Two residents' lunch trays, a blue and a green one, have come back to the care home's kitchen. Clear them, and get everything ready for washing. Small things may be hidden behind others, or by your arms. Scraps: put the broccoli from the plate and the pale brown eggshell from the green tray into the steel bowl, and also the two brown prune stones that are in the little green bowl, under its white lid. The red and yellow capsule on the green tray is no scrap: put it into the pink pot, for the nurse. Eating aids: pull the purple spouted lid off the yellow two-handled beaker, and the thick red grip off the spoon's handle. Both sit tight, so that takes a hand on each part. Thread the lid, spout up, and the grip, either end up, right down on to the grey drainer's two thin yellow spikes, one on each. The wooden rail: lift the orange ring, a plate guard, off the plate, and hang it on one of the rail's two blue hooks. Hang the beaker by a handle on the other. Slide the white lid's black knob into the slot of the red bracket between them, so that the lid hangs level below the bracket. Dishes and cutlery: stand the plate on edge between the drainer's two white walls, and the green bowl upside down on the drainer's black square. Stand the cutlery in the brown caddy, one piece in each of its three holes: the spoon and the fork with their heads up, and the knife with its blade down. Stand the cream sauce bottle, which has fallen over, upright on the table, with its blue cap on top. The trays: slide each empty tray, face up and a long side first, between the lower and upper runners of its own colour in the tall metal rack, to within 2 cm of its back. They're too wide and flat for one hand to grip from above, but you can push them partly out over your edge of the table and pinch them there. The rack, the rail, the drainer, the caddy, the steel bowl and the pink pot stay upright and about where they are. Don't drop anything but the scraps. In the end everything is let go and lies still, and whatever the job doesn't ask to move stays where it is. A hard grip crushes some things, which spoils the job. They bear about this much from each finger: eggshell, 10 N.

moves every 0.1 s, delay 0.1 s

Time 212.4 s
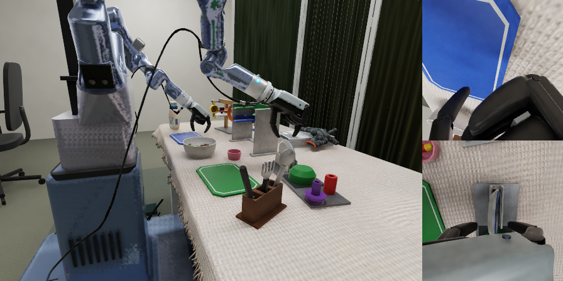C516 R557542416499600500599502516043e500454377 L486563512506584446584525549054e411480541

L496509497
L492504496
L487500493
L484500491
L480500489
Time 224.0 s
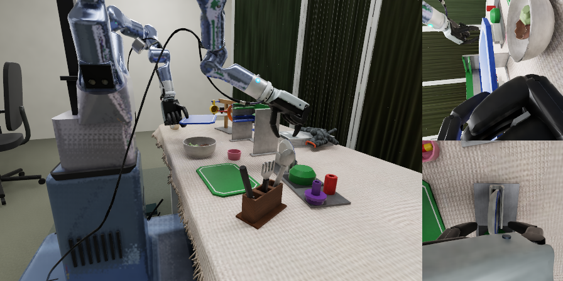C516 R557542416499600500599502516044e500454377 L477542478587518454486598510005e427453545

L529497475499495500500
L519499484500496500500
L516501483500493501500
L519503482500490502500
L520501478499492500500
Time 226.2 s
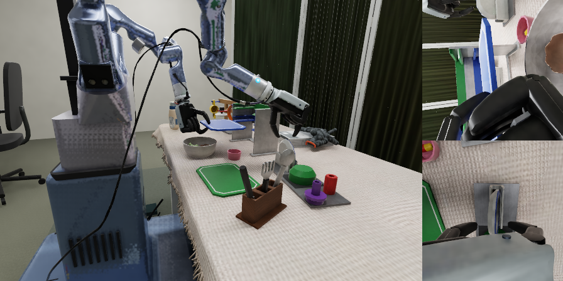C516 R557542416499600500599502516044e500454377 L499544459597520486481598505005e452468525

L511499500
L513500503
L515500505
L516500505
L518499506
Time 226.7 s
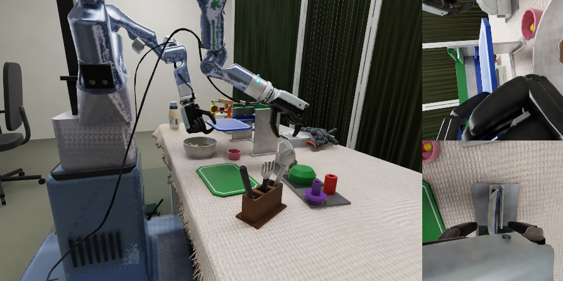C516 R557542416499600500599502516044e500454377 L506544460597519486482598507005e454467523

L520499507
L522500507
L522499507
L513499504
L511499503
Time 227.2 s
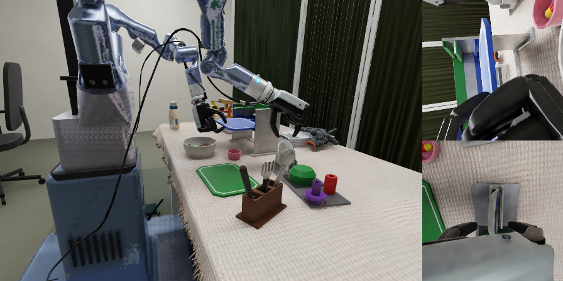C516 R557542416499600500599502516044e500454377 L516544464597519487482598507005e455465522

L512500503
L513500504
L510500502
L507500501
L506501501
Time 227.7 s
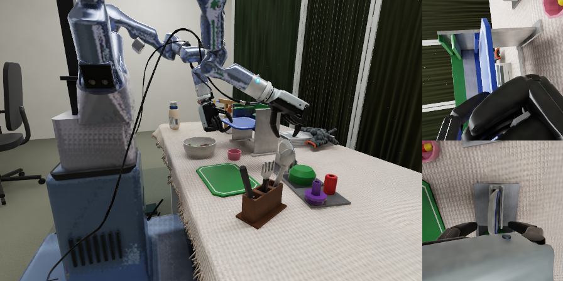C516 R557542416499600500599502516044e500454377 L521544465597519487482598507005e456465521

L506501501
L507501501
L507501501
L504501501
hold
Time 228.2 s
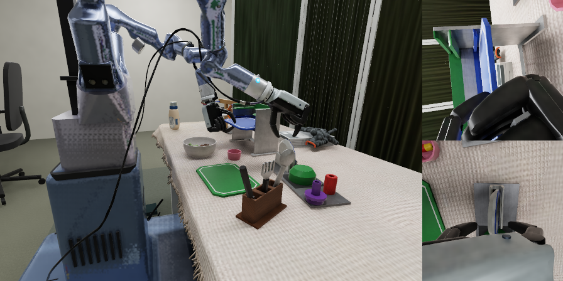C516 R557542416499600500599502516044e500454377 L524544467597519487482598507005e456465520

hold
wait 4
L500499500500500500527
L500499500500500500527
L500500500500500500514
hold
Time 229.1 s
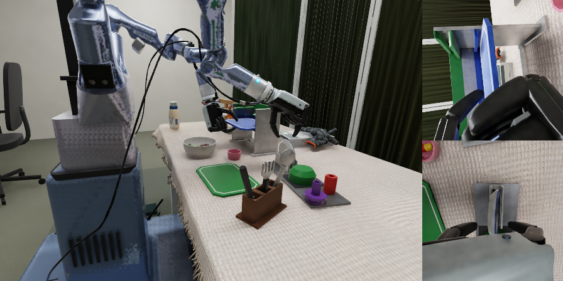C516 R557542416499600500599502516044e500453376 L524544466597519487482598506021e456465520

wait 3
R492488497503500503500 L491500498
R483476494507500505500 L484501495
R482472492509501505500 L481501494
R475480491510500507500 L478500497
R471484490512500509500 L473500499
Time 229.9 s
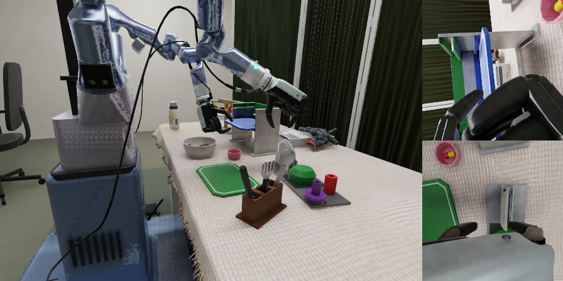C516 R549532413491599512598507516044e498444366 L517544464597519487482598505021e454465523

R477491492509500507500 L479500500
R481499493508500506500 L482499511501501500508
R478504493509499507500 L479497523500501499508
R477505491509499507500 L476498528500500500505
R478514494509499506500 L480498529500499500515
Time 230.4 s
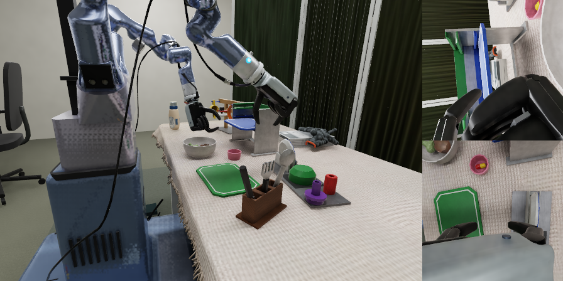C516 R537532408478593528597517518044e493440351 L504544471597519486481598506026e447464531

R479522494509499506500 L484498531500500499515
R478527493509499506500 L485499534501500499509
R482529494507500505500 L485500534500499500516e469494521
R486532496505500504500 L485500533500499500515e468494519
R489529497504499503500 L486499531500499500509
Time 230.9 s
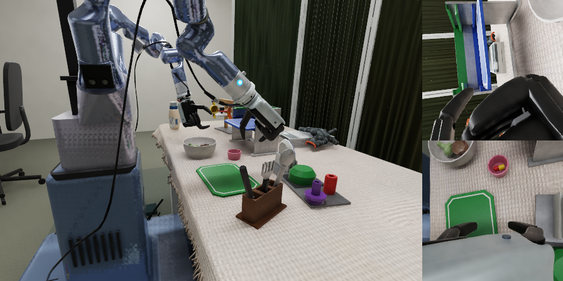C516 R528545405470586541595523521044e487449340 L496543487597519486482598506049e433460542

R493519497503499502500e491520490 L491499519
R495515498502500501500e492518491 L493500515500499500516
R495515499503500501500 L492499514499500500515
R494515499502500502500 L492500516500500501508
R496512499502500501500 L494500513
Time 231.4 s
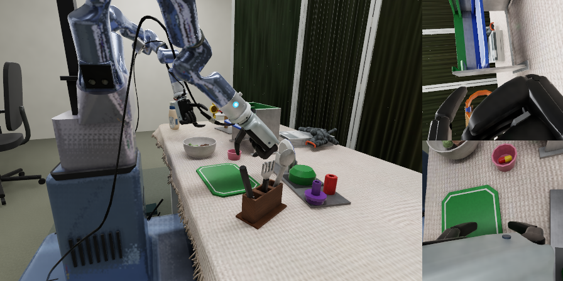C516 R525555403467583545594525522044e483459336 L492543497597519486482598506062e424456547

R496510500 L496500510
R497509499 L496501509
R498507500501500501500 L497501508
R497507499 L497500508
R497507499501500501500 L497500508
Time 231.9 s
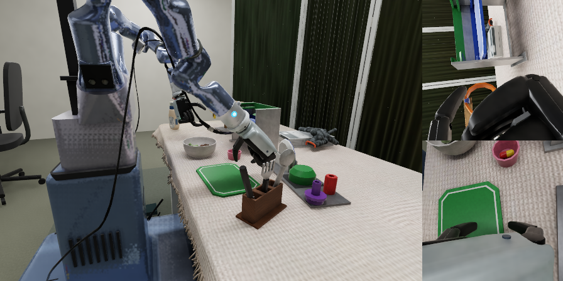C516 R524559403467582546594525522044e482463335 L490543500597519486482598506062e421454548

R497507500 L497500508
R498505500 L498501505
R498502500 L499501502
hold
hold
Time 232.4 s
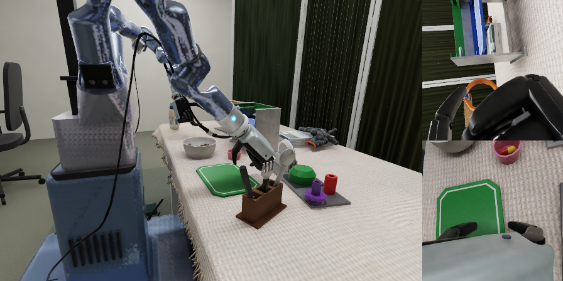C516 R523561403466582547594526523044e480466335 L489543502597519486482598506062e419453548

hold
R499507500501499501500
R499513501
R499516500
R499515501
R495509498
R491503497
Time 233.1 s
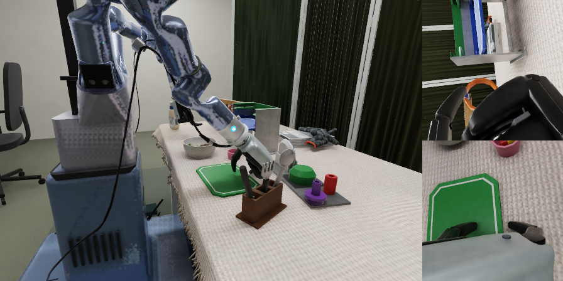C516 R522567403465581547594526524044e478470334 L489543502597519486482598506062e419453548

R486501495
R482500494
R476501492
R474501491
R475501491
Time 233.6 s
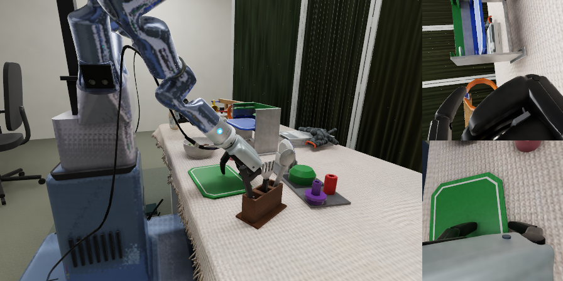C516 R512567399465581547594526524044e473471330 L489543502597519486482598506062e419453548

R479500493
R483500494
R491500496
R492500497
R491500497
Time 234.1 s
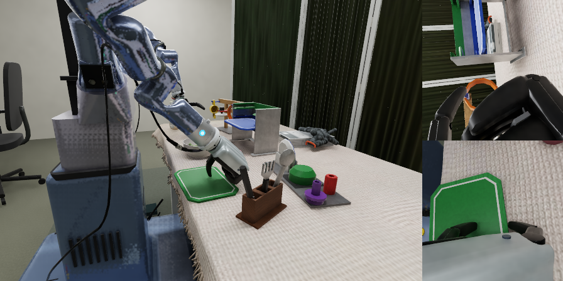C516 R505567397465581547594526524044e466472326 L489543502597519486482598506062e419453548

R491501496
R493500497
R493500497
R493500497
R493501497
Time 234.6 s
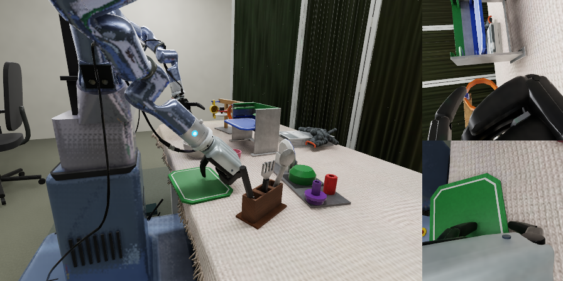C516 R500567396465581547594526524044e463473324 L489543502597519486482598506062e419453548

R495500498
R498500499e503498500
hold
hold
hold
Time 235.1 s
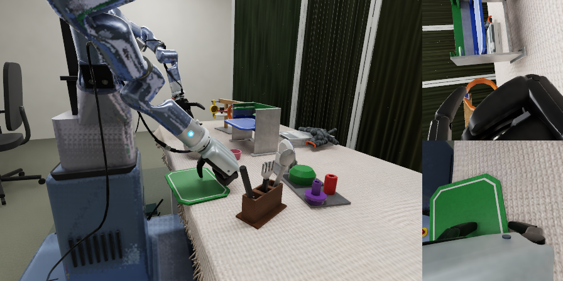C516 R499567395465581547594526524044e463471324 L489543502597519486482598506062e419453548

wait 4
R506493501
R511487502
R503477502504502503500
R491471500509503506500
R484478499513504508500
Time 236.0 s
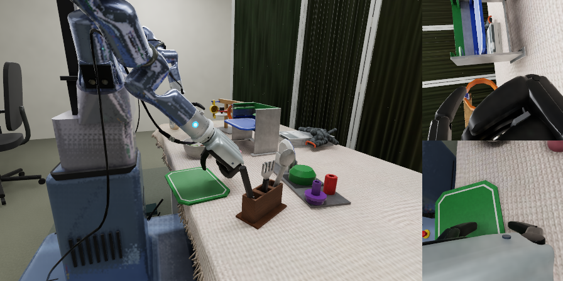C516 R500558395463577553593529523044e463466322 L489543502597519486482598506062e419453548

R483487500515504509500
R482492500514505510500
R483492500513506510500
R482492500512507511496
R482493499511508511500
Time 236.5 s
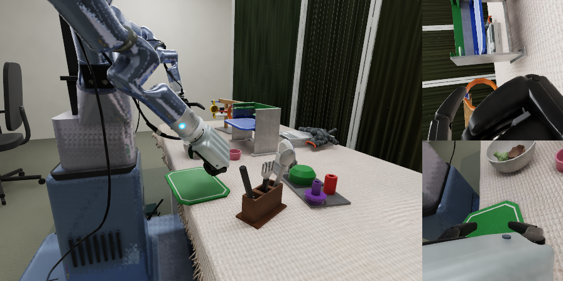C516 R490553395459551576589541520044e449459316 L489543502597519486482598506062e419453548

R482494499510510512500
R482494499509511513500
R483493500507511513500
R483494500507511513500
R481495499507512514500
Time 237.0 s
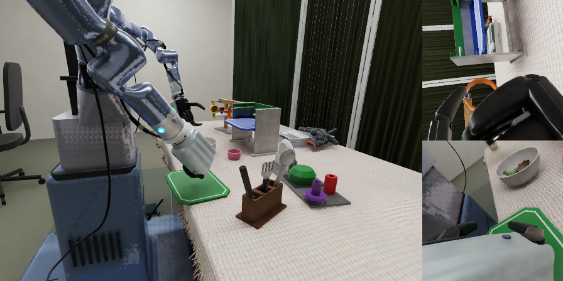C516 R482550394465532588581557511044e442456314 L489543502597519486482598506062e419453548

R481496499506512514500
R482496500505512514500
R482496499505512514500
R484497498505513513496
R484498498505513513500
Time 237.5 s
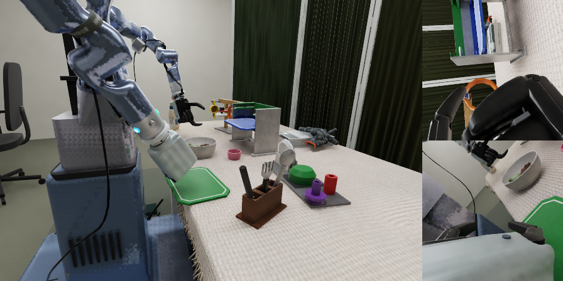C516 R473548393481517597566575501043e439452314 L489543502597519486482598506062e419453548

R485499498505513513500
R487500497505514513500
R488502497504514513500
R489503496504514513500
R491505495503514512500
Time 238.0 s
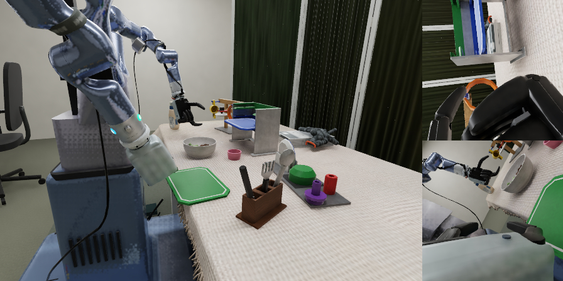C516 R467549392503507600546588493041e436451313 L489543502597519486482598506062e419453548

R492506494503514512500
R494508494502515512500
R495509494502516512500
R496510493502516511500
R497512492501515511500
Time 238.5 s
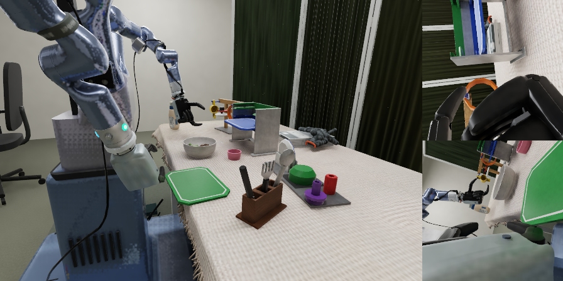C516 R464553388528506596524596487041e435452313 L489543502597519486482598506062e419453548

R499513492501516511500
R500514492501516510500
R500514492501516510495
R500514491500516511495
R501515492500515511500e510508501
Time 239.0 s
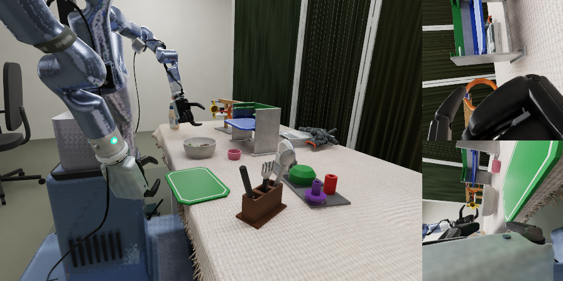C516 R463560384553513584501599484035e436456314 L489543502597519486482598506062e419453548

R501517492501515510500
R507520498501510507500
R513519503501505504500
R511512505
R510506505
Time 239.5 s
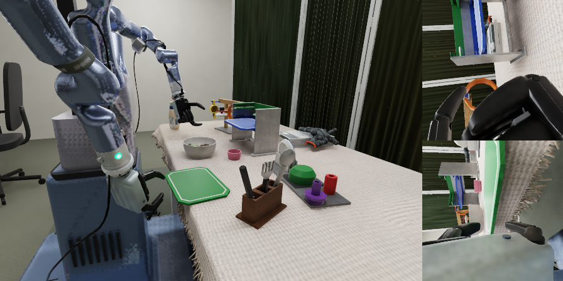C516 R467569382563518575488598486035e442461315 L489543502597519486482598506063e419453548

R512502506
R512501505
R507501503
R506500503
R507500504
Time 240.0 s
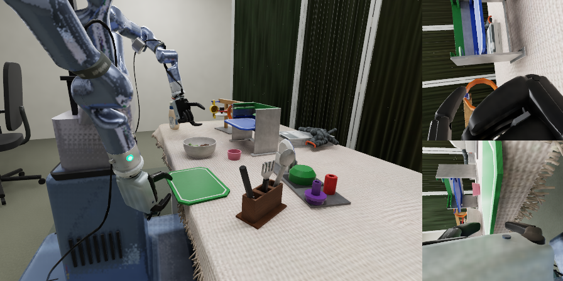C516 R472569384563519575488598486035e447463316 L489543502597519486482598506063e419453548

R508500504
R508500504
R508500503
R507500503
R504500502
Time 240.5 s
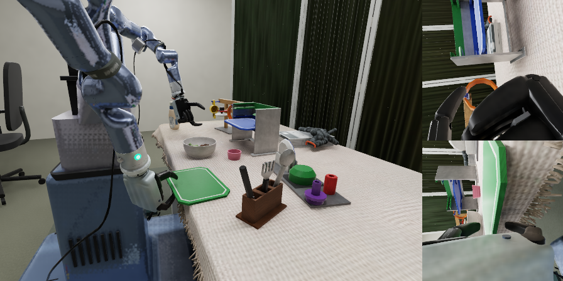C516 R475569386563519575488598486035e450463316 L489543502597519486482598506063e419453548

R501500502
R500500501
hold
hold
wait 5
R500500501500501500468
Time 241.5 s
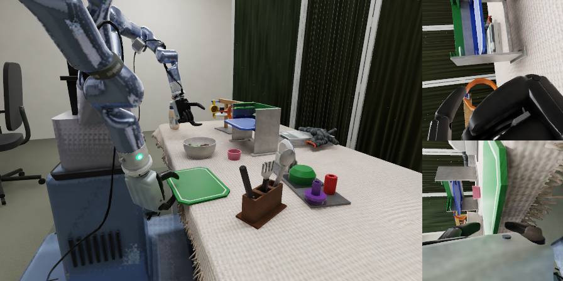C516 R475569386563518575488598486035e450463316 L489543502597519486482598506063e419453548

R500500500500501500468
R500500500
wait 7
R501481501500499500500
R501463502500497500500
R502462509501490499500
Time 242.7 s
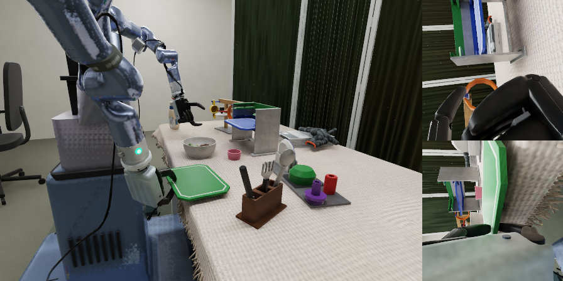C516 R476562386563519576488598486005e453457317 L489543502597519486482598506063e419453548

R501468514501485498500
R501472517502483498500
R501476518502482499500
R507476524501483499500
R512474531502484499500
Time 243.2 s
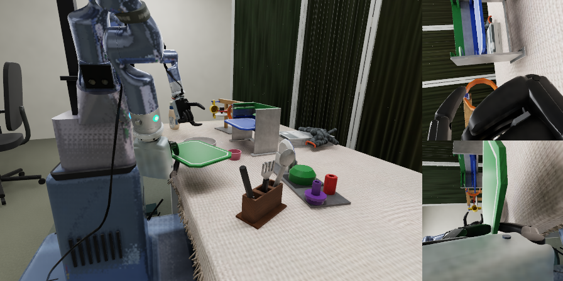C516 R478548394538516591496599484005e469441325 L489543502597519486482598506063e419453548

R515479533502491499500
R517487529
R516490527
R515491530500501500500
R514492531500504501500
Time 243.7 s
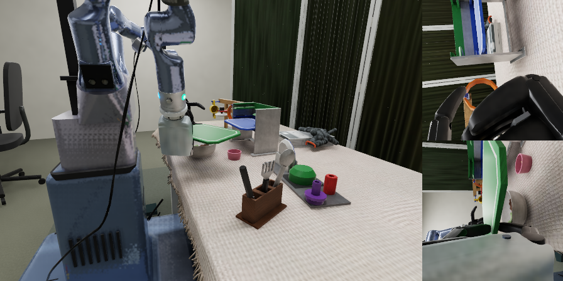C516 R487540410532515594498599485005e484433339 L489543502597519486482598506063e419453548

R512492531500504501500
R510493532500506500500
R509493534500508500500
R507492533500507501500e514510520
R506493533500507501500e515510525
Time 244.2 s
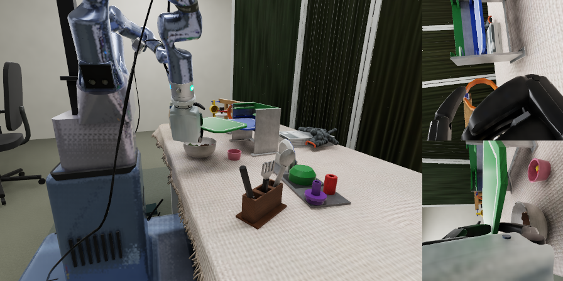C516 R492536427544516588494599486005e491438348 L489543502597519486482598506063e419453548

R505493535500508500500
R504493534499508500500
R504493533499509500500
R504494533499510501500
R503494532500508500500
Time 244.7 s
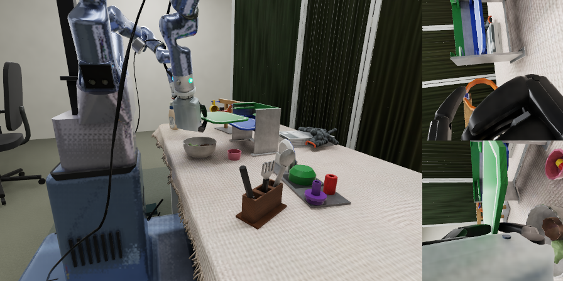C516 R495533444559517579489598486005e498443363 L489543502597519486482598506063e419453548

R502496520500504500500
R502497515499503500500
R503497515499505500500
R501496517500504501500
R501498513500504501500
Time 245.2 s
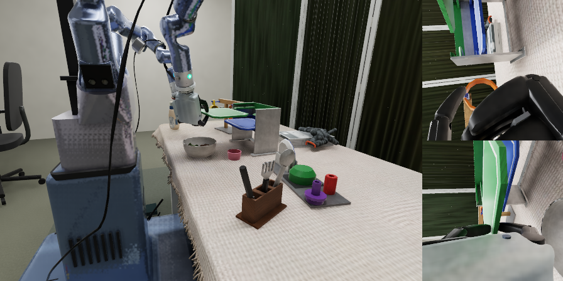C516 R497531453566518573488598486005e499444375 L489543502597519486482598506063e419453548

R501498511500503500500
R500499509500502500500
R501499507
R500498507500502500500
R500498508
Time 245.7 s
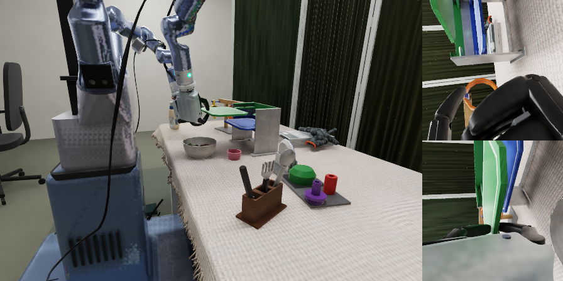C516 R497531458570518569487598487005e500445381 L489543502597519486482598506063e419453548

R500499508500501500500
R500500504
hold
hold
hold
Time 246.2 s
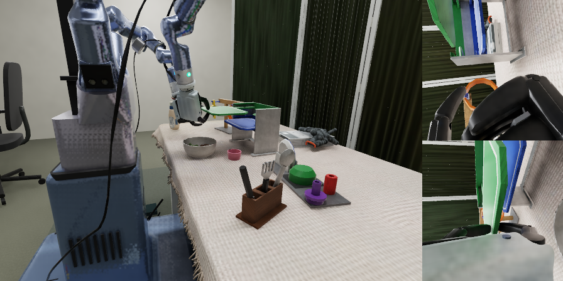C516 R497530459570518569487598487005e499445383 L489543502597519486482598506063e419453548

hold
R502500502
R506500504501499499500
R510499506
R513500505
R516501504
R517501504
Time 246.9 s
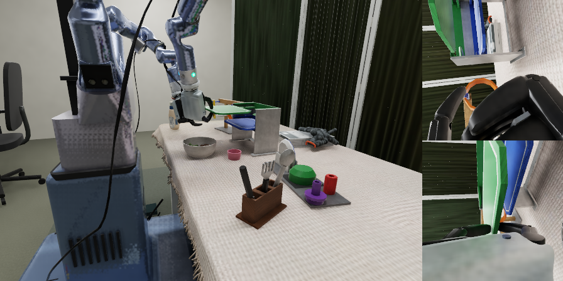C516 R502530462569517570488599488005e499445383 L489543502597519486482598506063e419453548

R519500504
R520500505
R523500505
R523500506
R515500503
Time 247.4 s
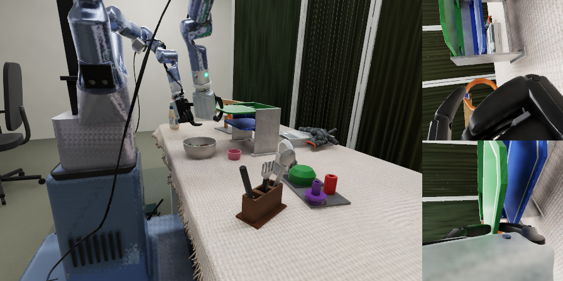C516 R513530465569517570488599487005e499444383 L489543502597519486482598506063e419453548

R511500504
R512501505
R513500504
R509499504
R508500503
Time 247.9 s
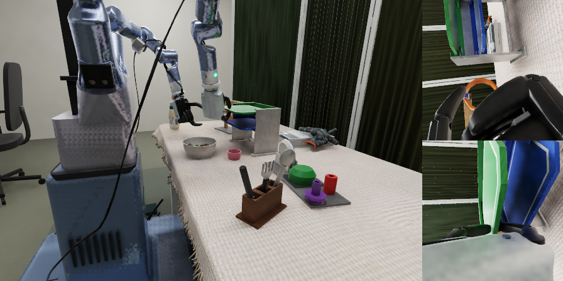C516 R519530467570517569488598488005e499445383 L489543502597519486482598506063e419453548

R507501503
R506501503
R507500503
R507500503
R504500501
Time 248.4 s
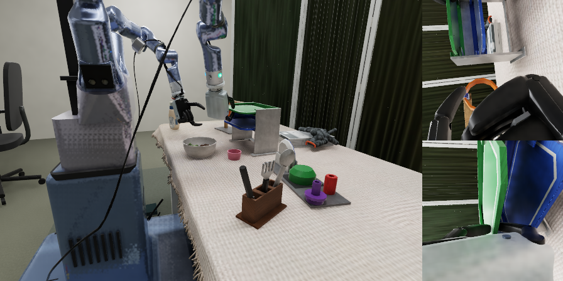C516 R522531468570517569488599488005e499446384 L489543502597519486482598506063e419453548

hold
hold
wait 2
R500500500500500500527
R500500500500500500527
R500500500500500500514
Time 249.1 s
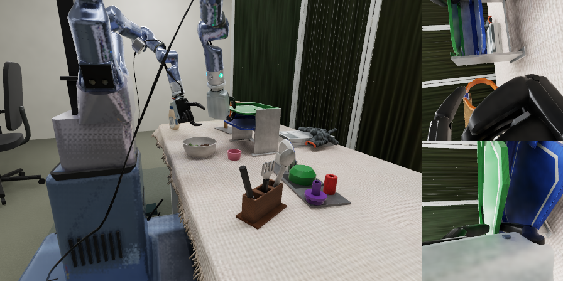C516 R523531468570517569488598488020e499446384 L489543502597519486482598506063e419453548

hold
hold
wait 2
R490501497
R480501494
R474501492500499500506
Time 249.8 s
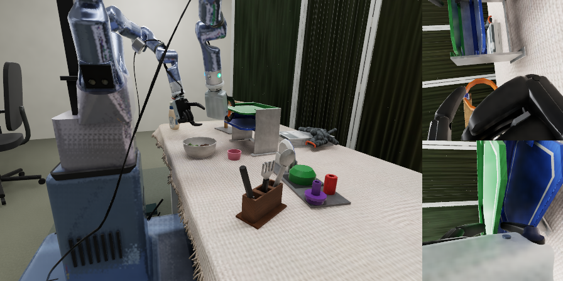C516 R518531467571518569487598488021e499446383 L489543502597519486482598506063e419453548

R474500491500499499506
R473500491500499499522
R475500491499499499521
R480500493499499499511
R489500496
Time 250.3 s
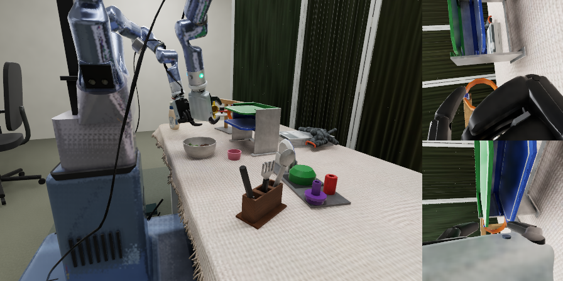C516 R505531463571518569487598488041e499444383 L489543502597519486482598506063e419453548

R491500496500499499524
R489500495500499500524e501506498
R489501496500499500512
R492501497
R493500498
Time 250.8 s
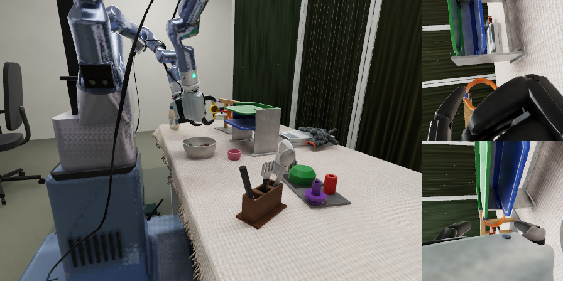C516 R500531461570517569487599488062e499446382 L489543502597519486482598506063e419453548

R493500497
R493500498
R493500498
R496500499
hold
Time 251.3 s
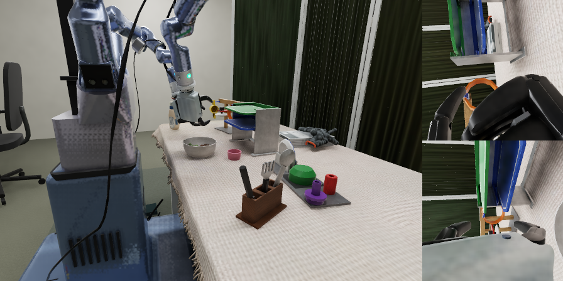C516 R497531460570517569488599488062e499446383 L489543502597519486482598506063e419453548

hold
hold
hold
hold
hold
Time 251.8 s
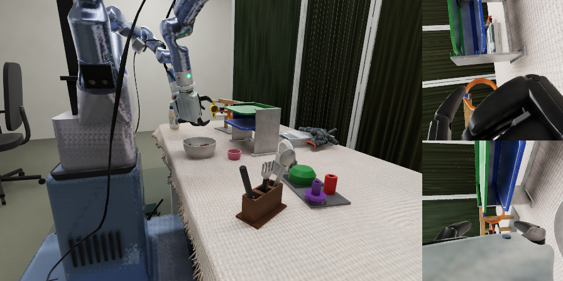C516 R497531460570517569488599488062e499446383 L489543502597519486482598506063e419453548

hold
hold
hold
hold
hold
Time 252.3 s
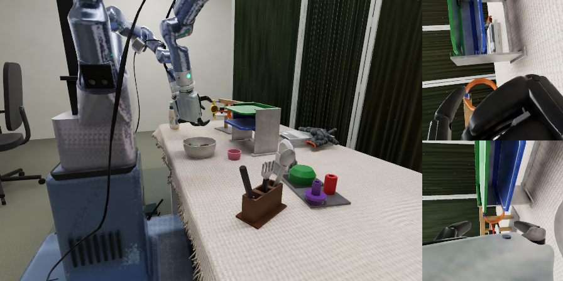C516 R497531460570517569488599488062e499446383 L489543502597519486482598506063e419453548

hold
hold
hold
hold
hold
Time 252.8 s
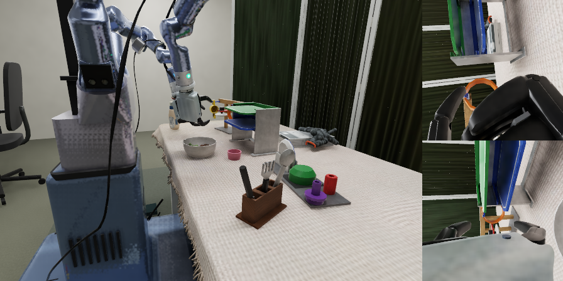C516 R497531460570517569488599488062e499446383 L489543502597519486482598506064e419453548

done
